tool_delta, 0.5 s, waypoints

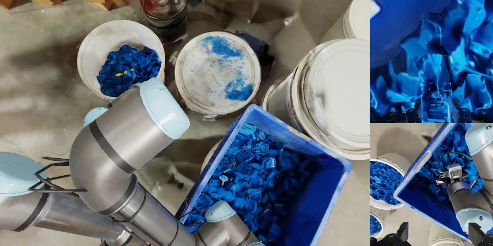R 120 504 -340, 49 87 5, -11 0 99, 87. L 173 883 -263, -3 100 -9, -32 7 95, 47. Camera 1434, 0 98 19, 100 0 0

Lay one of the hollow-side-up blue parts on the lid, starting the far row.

L486530416498501493460
